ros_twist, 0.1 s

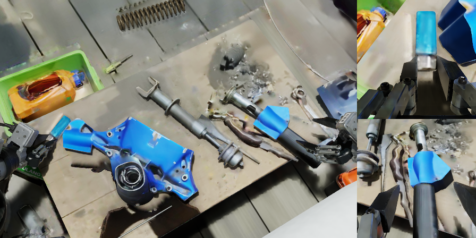R 217 -337 117, 70 25 -67, 34 -94 0, 66. L 532 185 12, 31 -56 -77, -87 -49 0, 22. Camera 118 54 967, 30 -17 -94, -50 -87 0

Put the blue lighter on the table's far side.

right_twist: {linear: {x: 0.000, y: 0.000, z: 0.000}, angular: {x: 0.00, y: 0.00, z: 0.00}}
right_gripper: {position: 0.066}
left_twist: {linear: {x: 0.000, y: 0.010, z: 0.092}, angular: {x: 0.01, y: 0.02, z: 0.01}}
left_gripper: {position: 0.000}
